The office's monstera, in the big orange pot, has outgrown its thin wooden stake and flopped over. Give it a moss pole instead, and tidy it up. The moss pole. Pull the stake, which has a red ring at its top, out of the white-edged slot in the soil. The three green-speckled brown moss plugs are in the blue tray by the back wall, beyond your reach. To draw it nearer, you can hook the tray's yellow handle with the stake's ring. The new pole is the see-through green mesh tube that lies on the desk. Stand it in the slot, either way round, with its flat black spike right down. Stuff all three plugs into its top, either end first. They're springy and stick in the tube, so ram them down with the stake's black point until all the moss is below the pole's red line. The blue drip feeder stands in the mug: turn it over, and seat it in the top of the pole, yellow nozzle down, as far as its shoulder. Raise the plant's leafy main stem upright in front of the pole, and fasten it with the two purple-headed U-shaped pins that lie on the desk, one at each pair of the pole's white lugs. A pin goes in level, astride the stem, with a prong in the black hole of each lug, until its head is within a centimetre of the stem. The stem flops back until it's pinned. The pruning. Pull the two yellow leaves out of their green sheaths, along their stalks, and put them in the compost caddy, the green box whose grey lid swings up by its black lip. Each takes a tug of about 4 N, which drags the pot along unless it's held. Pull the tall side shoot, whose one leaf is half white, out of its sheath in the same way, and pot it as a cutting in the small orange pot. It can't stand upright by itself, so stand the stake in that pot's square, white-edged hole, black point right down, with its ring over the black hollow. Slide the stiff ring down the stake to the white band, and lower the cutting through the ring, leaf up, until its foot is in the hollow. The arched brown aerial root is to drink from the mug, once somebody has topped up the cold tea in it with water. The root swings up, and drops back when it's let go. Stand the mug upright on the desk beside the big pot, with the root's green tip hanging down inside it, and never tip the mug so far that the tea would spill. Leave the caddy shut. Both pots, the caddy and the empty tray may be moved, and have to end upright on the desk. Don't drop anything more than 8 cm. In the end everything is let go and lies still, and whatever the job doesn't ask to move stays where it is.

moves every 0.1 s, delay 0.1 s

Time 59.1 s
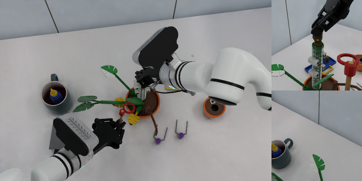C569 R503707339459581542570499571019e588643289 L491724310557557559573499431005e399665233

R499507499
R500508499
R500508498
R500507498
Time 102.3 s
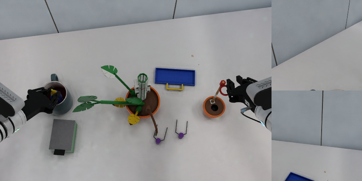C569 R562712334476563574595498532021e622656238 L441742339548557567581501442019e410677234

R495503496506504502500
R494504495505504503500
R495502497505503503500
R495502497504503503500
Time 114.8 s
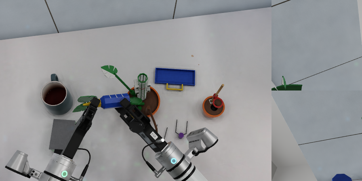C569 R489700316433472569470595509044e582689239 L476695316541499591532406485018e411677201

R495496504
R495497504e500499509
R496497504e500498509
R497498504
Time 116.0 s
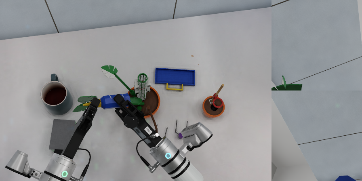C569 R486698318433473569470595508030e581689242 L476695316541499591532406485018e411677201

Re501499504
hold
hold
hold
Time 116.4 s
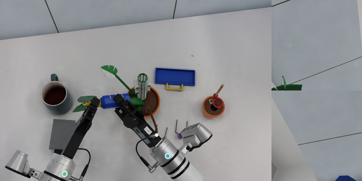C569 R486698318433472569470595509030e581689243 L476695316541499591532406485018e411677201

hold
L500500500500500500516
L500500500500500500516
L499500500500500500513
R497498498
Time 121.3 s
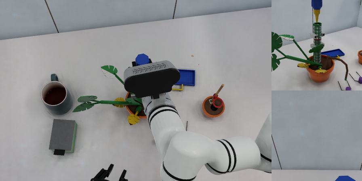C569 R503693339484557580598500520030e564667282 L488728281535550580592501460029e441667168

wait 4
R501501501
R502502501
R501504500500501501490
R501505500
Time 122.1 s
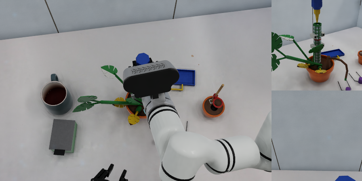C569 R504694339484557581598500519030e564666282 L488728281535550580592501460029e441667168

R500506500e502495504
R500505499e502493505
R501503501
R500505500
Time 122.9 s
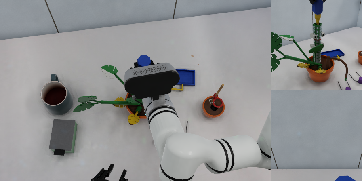C569 R504697339485557581598500518030e565665283 L488728281535550580592501460029e441667168

R499507499e502496503
R500504500
R500505500
R500506500
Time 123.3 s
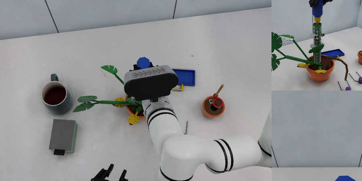C569 R504700339485557581598500518030e566665283 L488728281535550580592501460029e441667168

R500506500
R500505500
R499506499
R499507499
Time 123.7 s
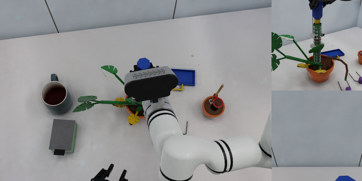C569 R504701339485557581598500518030e566665283 L488728281535550580592501460029e441667168

R499507498e501497502
R499506498e501496503
R500504501
R500504501
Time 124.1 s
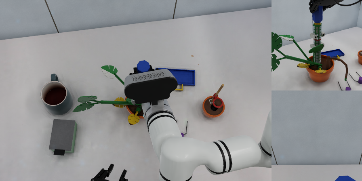C569 R504704339485557581598500518030e567665283 L488728281535550580592501460029e441667168

R500505500
R500505500
R500505499
R500503499
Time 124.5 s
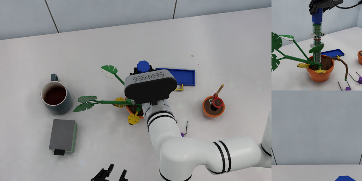C569 R504705339485557581598500518030e567665283 L488728281535550580592501460029e441667168

R499502499
R499502499
R500502498
R500502498
R500502498
R500501499
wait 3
R500501499500500500514 L499503500499502499500
R500501499500500500514 L499507501499505498500
R500501500500500500513 L499514503498510498500
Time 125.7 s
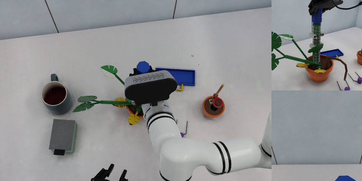C569 R504706339485558580598500518040e567665283 L488729281538550578590498457029e434669172

R500498502 L500519505496515497500
R500498502 L504520508495518498500
R500498501 L506520511495519499500
R501495496e499495504 L511518514494519500500
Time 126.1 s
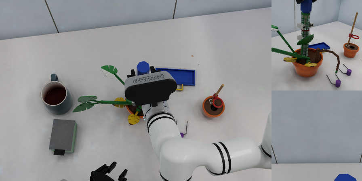C569 R504706339485557581598500518043e567665283 L490737283556553564579490439029e414672193

R501492491e498494504 L512516516494519501500
R503484483499499500500 L519512519494517503500
R505479476 L521510522493516505500
R503485484 L517503513496510503500
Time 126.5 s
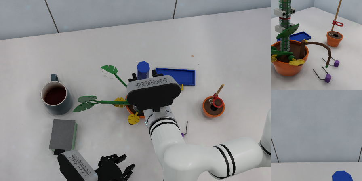C569 R506700333485558580598501518043e567663284 L498743289568560542562483424029e402670224

R507487494498497500494 L517501516497507505500
R514483499497494500494 L526505513493507507500e519496551
R517484503498495499500 L530499514495507506500
R521495509499493499489 L531499510497504508500
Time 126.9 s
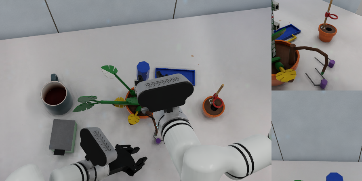C569 R509694331480561577597502524038e575660284 L506744294566568531556482419029e408669244

R524502515500490500489 L533503509497501510500
R532505520500491500493 L539501506497502510500e544511531
R527515517501490500492 L537505503500501510500e545511525
R523526513503489501493 L535507503504501510500
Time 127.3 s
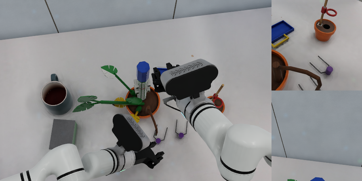C569 R517696337467559573592502540025e595657279 L518747298555579529559488420029e422673254

R522533511503490501495 L534509500504500509500
R518535509504491502500 L527506500503500505500
R512536506504491503500 L519505499503501503500
R510538503504490503500 L511506500503500503500
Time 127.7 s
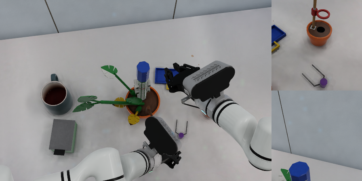C569 R522710341454554570585503553021e610659265 L527750298547582533560498420029e436677258

R507524502503494502500 L507504499e509495508
R505521500503495502500 L504501499e503492511
R499520500504493503500 L500499504
R503524499503495502500 L499500502
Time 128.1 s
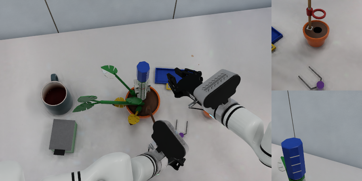C569 R525719342446548569579502561021e612663257 L529751298546582534560500420029e439676260

R500518498502495502500
R499514499502496502500
R500510500502497501500 Le499492508
R498508499501497501500 Le500491510
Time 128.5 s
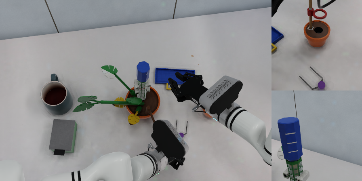C569 R525725342441545567575502566021e611666254 L529752297546582534560499420029e439675261

R499507500 L500498503
R500506500501498501500
R499505500
R500506500501499501500
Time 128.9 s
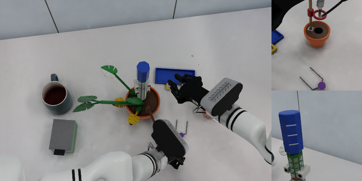C569 R525728342439544566574502568021e610668253 L529751298546582534560500420029e439674262

R498505499
R499505499501498501500 Le500492508
R499502499 Le500493507
L500499502
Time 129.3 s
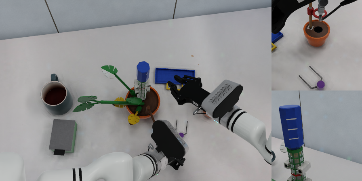C569 R525730342437542565572502569021e609670252 L529751298546582534559500420029e439673264

hold
hold
hold
hold
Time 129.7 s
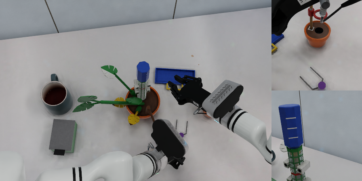C569 R525730342437542565572502569021e609670252 L529751298546582534560500420029e439672264

hold
hold
hold
L502501503501500499500
L504503507502500497500
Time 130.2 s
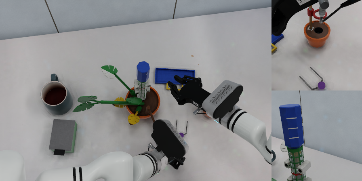C569 R525729342437542565572502569021e609670252 L529751299546582535560500420029e439673263

L509507513505500493500
L512509518507500491500
L508507511504500494500
L508506508503500495494
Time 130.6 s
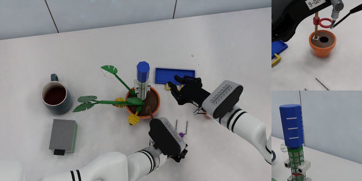C569 R525729342437542565572502569021e609670252 L532754305553575540560501420029e439676260

L509507511504501494494
L506508509503500495500
L503508506501500497500
L502507504e504501500
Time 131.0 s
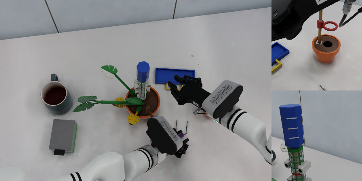C569 R525729342437542565572502569021e609670252 L535757309558569543559501419024e440679257

L501507504501500499500
L501506501
L500506500
L500505502e502498503
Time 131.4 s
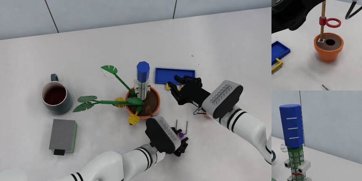C569 R525729342437542565572502569021e609670252 L534760310558569544559501419024e441679256

L500504501e502498503
L501502501
L500504501
L500503500499500500476
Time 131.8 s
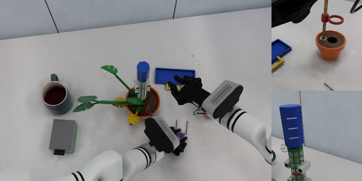C569 R525729342437542565572502569021e609670252 L534761311558569544559501420024e441679257

L501500499499500500476
L501499499500500500485
L500500500500500500485
L500500500500500499485
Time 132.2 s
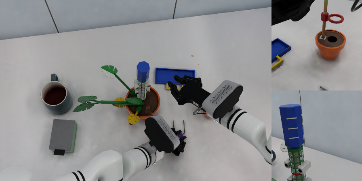C569 R525729342437542565572502569021e609670252 L534762311558569543559501419015e442679257

hold
hold
hold
hold
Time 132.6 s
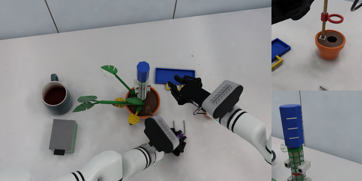C569 R525729342437542565572502569020e609670252 L534762311559568543559500419015e441679257

hold
L501497499
L502493497
L501481493501498502490
L498471490502497505490
L499479493501498503490
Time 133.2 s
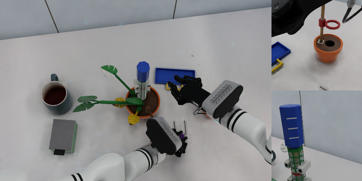C569 R525729342437542565572502569020e609670252 L535754308556569545561503420015e440679257

L494480495501497504490
L490473494501496506490
L493464491501497506490e502487516
L493479495501497505490e503488515
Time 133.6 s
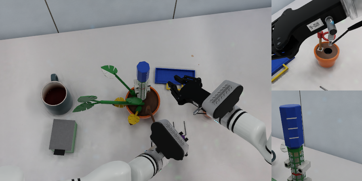C569 R525729342437542565572502569020e609670252 L532744305549573548564508424015e439676259

L491479499499499505490
L485474498496499506490
L484467499496498506490
L489482498497499505490
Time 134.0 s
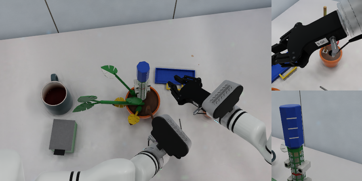C569 R525729342437542565572502569020e608671251 L527733304542578547566510425015e438669266

R494511498 L484487502495501502490
R488522496502500501500 L473487506491501500490
R486526494 L468485511491500499490
R485525492501501502500 L466493510493500497490e459477499
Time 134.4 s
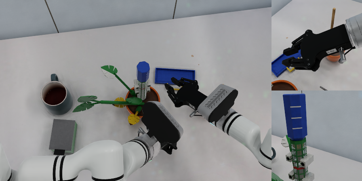C569 R522736341437541566572500569020e603676249 L519728306542582538564503424015e430662269

R485523494502500502500 L464499509495501494490e453483488
R484526492502500502500 L459503510495500493490
R489515495 L472503507496498495490
R493506496 L473504507501496495490
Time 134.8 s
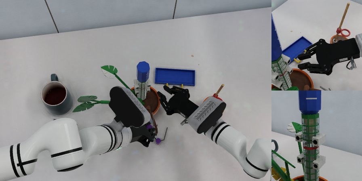C569 R517745339436537567572499569020e594683245 L506728309549581533563493423015e414657263

L472504504504498493490
L465509503504496494490
L474506502503496496490
L480506501504497498490
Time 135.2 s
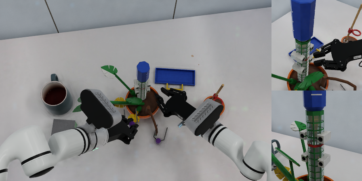C569 R516745339436537567572499569020e593684244 L496730310554575539565492425015e405658253

L484504502506497498490
L485506500505497499490
L489504500504498499490
L492502501504498499490
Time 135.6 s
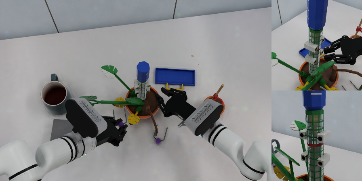C569 R517745339436537567572499569020e593684244 L490731311554571546568497426015e401661245

L493502501503498499490
L496502500
L497501500502499499490
L495502501503498500490
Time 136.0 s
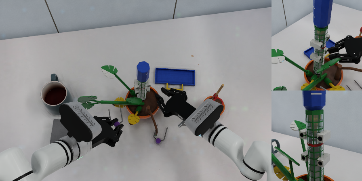C569 R517745339436537567572499569020e593684244 L487732312553568550569499428015e400663240

L496503500503498500490
L497502500503499500490
hold
hold
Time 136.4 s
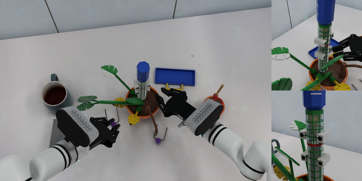C569 R517745339436537567572499569020e593684244 L485733312552567553571502429015e400665237

L502499500
L502499500
hold
hold
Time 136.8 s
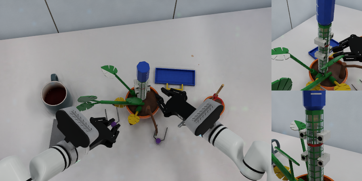C569 R517745339436537567572499569020e592684244 L486733312552567554570502429015e400666236

hold
R498501502
R496502503
R492503505500500500495
R491504506500499500495
R491503506
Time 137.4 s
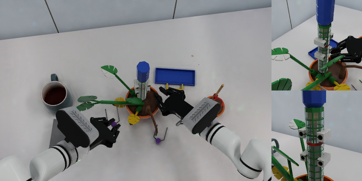C569 R515746341436538567572499569016e591685246 L486733312552567554570502429015e400666236

R495501504
R496501503
R497502503
R496502503
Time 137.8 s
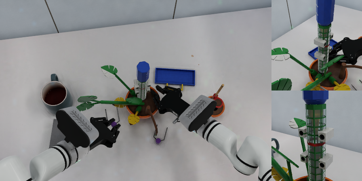C569 R513747342436538567572499570016e588685248 L486733312552567554570502429015e400666236

R496502503
R497501503
R497501502
R497501503
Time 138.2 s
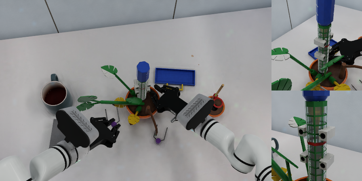C569 R512748343436538567572499570016e587685249 L486733312552567554570502429015e400666236

R498501502500500501484
R498499501500500501484
R500500500500500500493
R499500499500500500495
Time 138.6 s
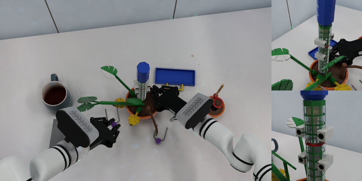C569 R511748344436537567572499570005e586686250 L486733312552567554570502429015e400666236

R499500499500500500495
R499500499500500500495
hold
hold
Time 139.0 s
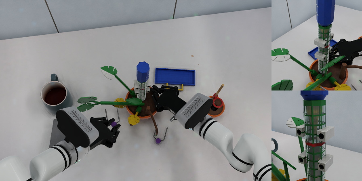C569 R511748344436537567572499570005e586686250 L486733312552567554570502429015e400665237

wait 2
L500500502
L501500504499499501490
L501500509
L501499511498500501490
L500498512
L500497511
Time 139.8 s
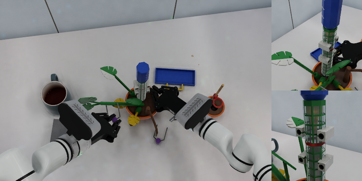C569 R511748344436537567572499570005e586686249 L486732316551568553571501430015e401664241

L503493507
L507489504
L513485503
L517484502
